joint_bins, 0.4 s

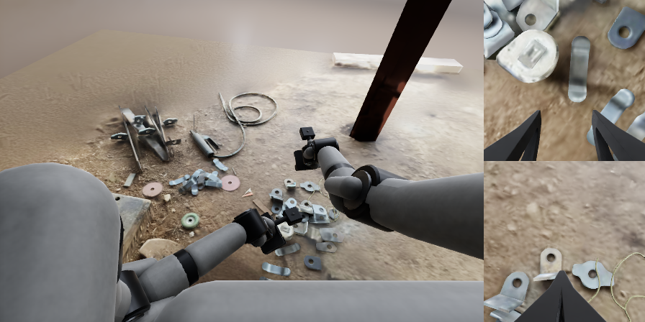R joints -28 -16 25 -41 -31 31 -14, 675 -170 150, 58 6 -81, 12 -99 2, 0. L joints -4 19 -51 -96 -16 49 -28, 406 -50 83, 18 -40 -90, -93 -37 -3, 45. Torso joints 59. Base. Camera 65 59 784, 70 -1 -72, 0 -100 1

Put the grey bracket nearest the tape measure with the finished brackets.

126 127 128 128 128 131 128 0 123 122 124 138 125 126 120 131 110 128 128 128
